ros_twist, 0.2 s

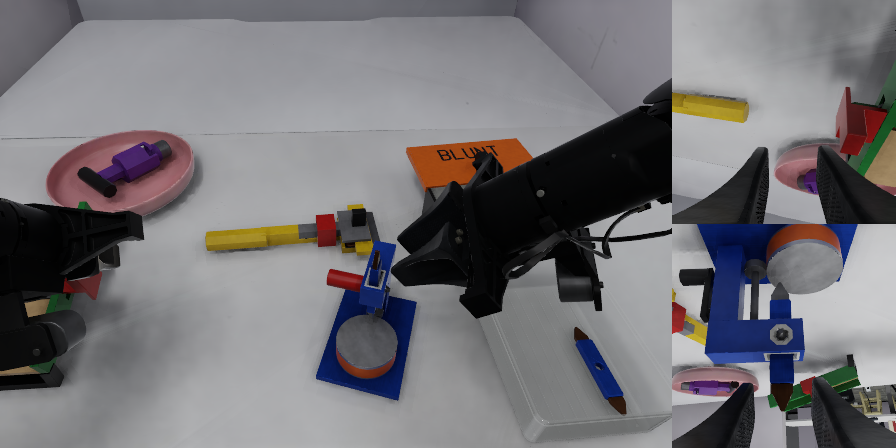R 269 -97 140, 22 68 -70, -95 31 0, 31. L 297 194 118, 58 -12 -80, -5 98 -19, 26. Camera -2 -16 427, 74 -4 -67, -5 -100 0

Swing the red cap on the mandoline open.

right_twist: {linear: {x: 0.000, y: 0.000, z: 0.000}, angular: {x: 0.00, y: 0.00, z: 0.00}}
right_gripper: {position: 0.032}
left_twist: {linear: {x: -0.010, y: 0.034, z: -0.001}, angular: {x: 0.22, y: 0.04, z: -0.06}}
left_gripper: {position: 0.025}
